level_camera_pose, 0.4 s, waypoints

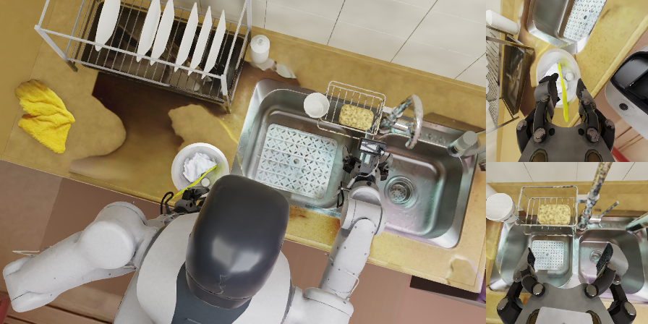R 343 1650 286, 18 59 79, 97 1 -23, 121. L -113 1734 173, 47 68 56, 20 53 -82, 32. Camera 1831, 0 99 15, 100 0 0
R586912322518559579597501477121 L472933293547568556520553418032

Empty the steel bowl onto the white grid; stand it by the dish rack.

L472934291547569555518554417031
